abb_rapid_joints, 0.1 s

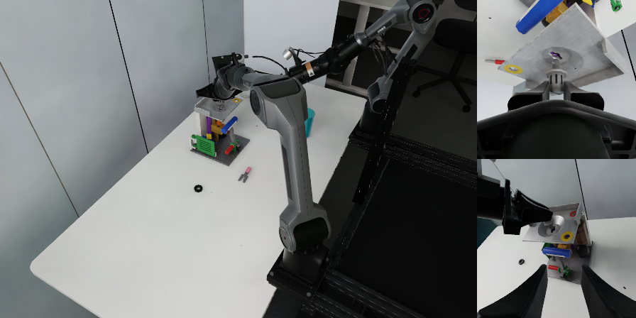R joints 23 76 -24 -23 -20 39, 317 -144 221, 75 46 -47, 33 -88 -34, 37. L joints -35 118 -90 -11 22 15, 443 -50 212, 52 -48 -71, 68 73 1, 17. Camera -106 758 851, 37 -63 -69, -86 -51 0
T_ROB_R: MoveAbsJ [23.4,75.7,-24.5,-22.6,-20.5,38.6], vmax, fine, tool0;
T_ROB_R: g_MoveTo 36.9;
T_ROB_L: MoveAbsJ [-35.0,118.3,-90.3,-11.3,22.4,15.0], vmax, fine, tool0;
T_ROB_L: g_MoveTo 17.5;

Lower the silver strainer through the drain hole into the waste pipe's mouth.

T_ROB_R: g_MoveTo 37.1;
T_ROB_L: MoveAbsJ [-35.3,118.5,-89.7,-10.2,21.5,15.0], vmax, fine, tool0;
T_ROB_L: g_MoveTo 0.0;
